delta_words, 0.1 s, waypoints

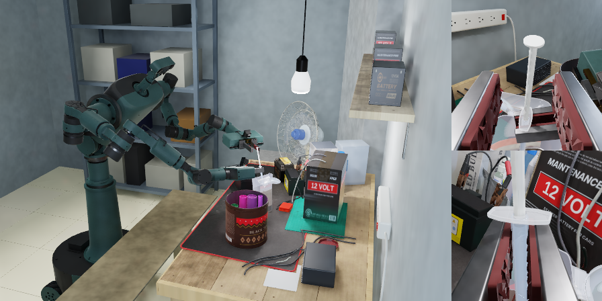R 134 652 1562, 88 9 46, 47 -32 -83, 5. L 113 584 1620, 39 5 -92, -92 -1 -39, 22. Camera 832, 0 34 94, 100 0 0

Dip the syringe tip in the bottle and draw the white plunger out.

R up 15 tipaway 2 tipleft 1 close 5 L away 10 tipaway 1 open 2
